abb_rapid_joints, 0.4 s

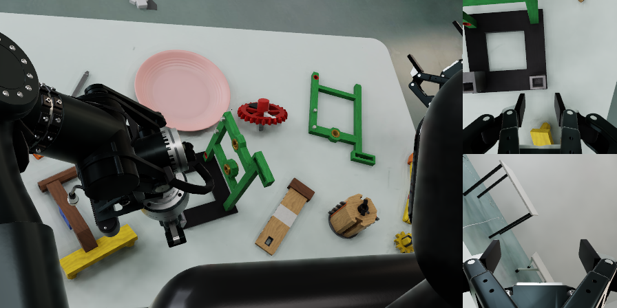R joints 25 -51 51 58 13 38 7, 515 -414 273, 94 33 1, 17 -51 84, 87. L joints -88 12 27 -95 -94 33 -5, 282 45 63, 6 -25 -97, -98 -18 -1, 42. Camera 3 203 857, 42 -30 -85, -15 -95 27
T_ROB_R: MoveAbsJ [24.5,-50.7,50.5,58.3,12.6,38.5,7.0], vmax, fine, tool0;
T_ROB_R: g_MoveTo 87.4;
T_ROB_L: MoveAbsJ [-88.5,12.2,26.8,-94.6,-94.0,33.1,-4.6], vmax, fine, tool0;
T_ROB_L: g_MoveTo 41.7;

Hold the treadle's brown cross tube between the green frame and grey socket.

T_ROB_L: MoveAbsJ [-98.6,19.8,38.6,-104.8,-77.2,23.4,5.5], vmax, fine, tool0;
T_ROB_L: g_MoveTo 42.7;
